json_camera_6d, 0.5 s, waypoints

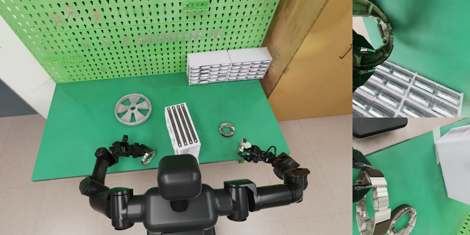R 447 244 1382, -62 -1 79, 40 -86 31, 25. L -182 227 1360, 85 16 50, 39 -83 -40, 25. Camera 1371, -2 -52 -85
{"right": {"position": [0.447, 0.244, 1.382], "rotation": [-0.678, -0.504, -0.535, 0.402, -0.864, 0.305], "gripper": 0.025}, "left": {"position": [-0.182, 0.227, 1.360], "rotation": [-0.347, -0.538, 0.768, 0.389, -0.828, -0.404], "gripper": 0.025}}

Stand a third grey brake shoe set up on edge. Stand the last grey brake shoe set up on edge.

{"right": {"position": [0.447, 0.247, 1.387], "rotation": [-0.679, -0.502, -0.535, 0.398, -0.865, 0.306], "gripper": 0.001}, "left": {"position": [-0.181, 0.226, 1.363], "rotation": [-0.348, -0.538, 0.768, 0.390, -0.828, -0.403], "gripper": 0.001}}
